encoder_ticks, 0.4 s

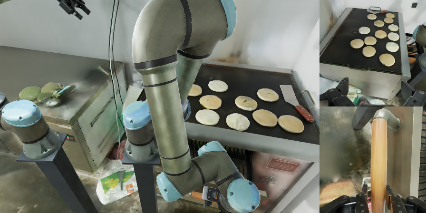R joints -62 -71 136 -140 -77 -50, -199 -557 84, 34 -8 -94, 91 -21 35, 32. L joints 78 -92 88 -94 -134 -99, 478 76 583, -6 -69 -72, -100 9 0, 87. Camera -530 -344 849, 76 5 -65, 4 -100 -2
1343,1242,3595,451,1172,1479,32,2934,1000,3055,977,529,916,87

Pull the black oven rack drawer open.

1233,1312,3452,544,1139,1372,32,2934,1000,3055,977,529,916,87
